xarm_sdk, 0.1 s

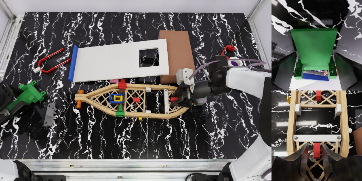R 294 -164 37, 1 88 -48, 100 -2 -2, 25. L 299 410 17, 12 -11 -99, 71 71 1, 75. Camera -10 -11 724, 45 -1 -89, 0 -100 1
right.set_servo_cartesian([294.1, -164.5, 36.9, -177.9, -61.5, 87.2])
right.set_gripper_position(251)
left.set_servo_cartesian([299.0, 410.3, 17.3, 179.3, 9.2, 134.8])
left.set_gripper_position(744)

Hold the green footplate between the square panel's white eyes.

right.set_servo_cartesian([297.5, -173.8, 41.1, -180.2, -61.3, 89.2])
right.set_gripper_position(253)
left.set_servo_cartesian([298.1, 411.2, 28.0, 179.3, 9.2, 134.8])
left.set_gripper_position(742)
